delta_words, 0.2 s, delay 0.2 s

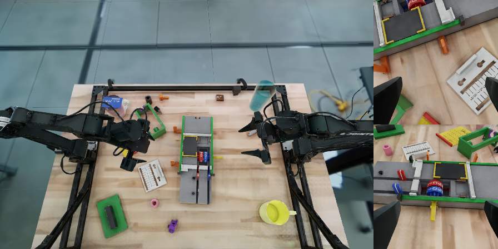R 205 741 270, -85 53 -1, -1 0 100, 81. L -152 771 249, 55 83 0, -30 20 -93, 80. Camera 937, -1 91 42, 100 1 0

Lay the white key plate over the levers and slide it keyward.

R right 0 L right 26 down 44 near 28 tipaway 13 cw 19 tipleft 21 open 1
